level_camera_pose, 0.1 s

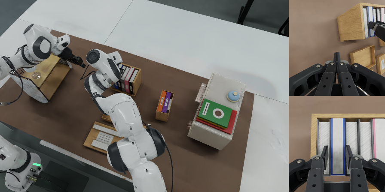R -172 1023 771, 17 88 45, 93 1 -36, 33. L -364 988 780, 54 84 1, 75 -48 -46, 1. Camera 1189, 0 87 50, 100 0 0
R457756443517588545593501464033 L409747445554584501575452454001

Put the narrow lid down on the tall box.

R458755442518588545593500464035
